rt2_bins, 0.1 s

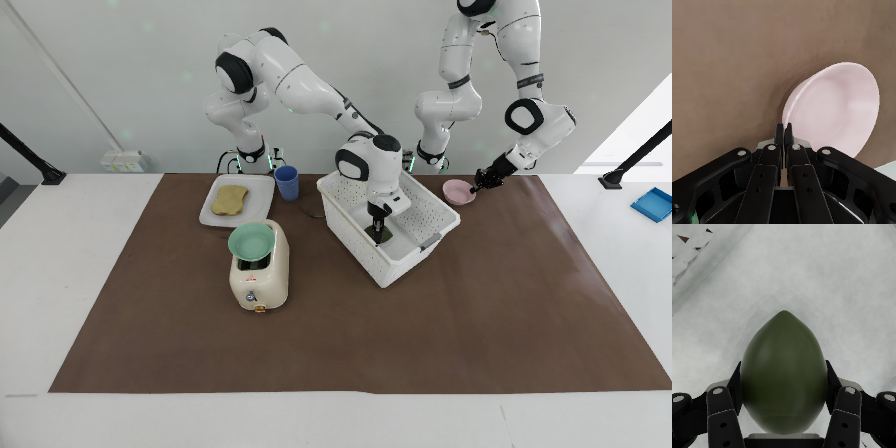R 489 109 36, 12 6 -99, 98 -16 11, 61. L 291 493 41, 3 -45 -89, 5 -89 45, 4. Camera 992 -38 790, -59 1 -81, 1 100 1

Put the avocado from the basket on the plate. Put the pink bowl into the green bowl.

0 127 125 143 128 128 123 195 131 121 145 128 129 130 255
